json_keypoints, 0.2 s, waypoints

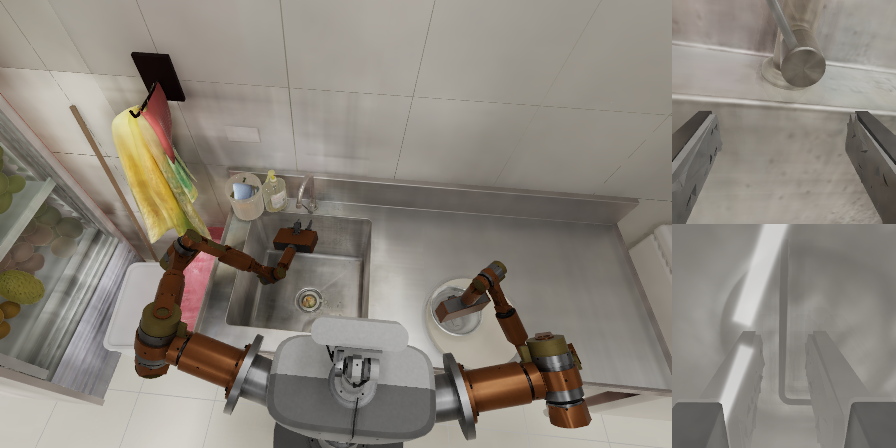R 295 -358 400, 0 1 -100, 38 -93 0, 14. L 655 213 378, 96 -18 -24, -13 -97 19, 44. Camera -187 35 1641, 56 3 -83, 9 -100 2
{"right": {"points": [294.3, -358.3, 519.9, 288.2, -342.0, 400.0, 301.1, -373.5, 399.8]}, "left": {"points": [540.3, 234.4, 406.7, 650.8, 182.2, 384.6, 659.2, 244.4, 372.2]}}

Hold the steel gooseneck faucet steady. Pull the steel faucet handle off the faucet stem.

{"right": {"points": [293.9, -358.6, 524.9, 287.6, -342.2, 405.0, 300.2, -373.3, 404.8]}, "left": {"points": [538.6, 231.7, 407.6, 648.9, 178.7, 385.9, 657.6, 240.9, 373.2]}}
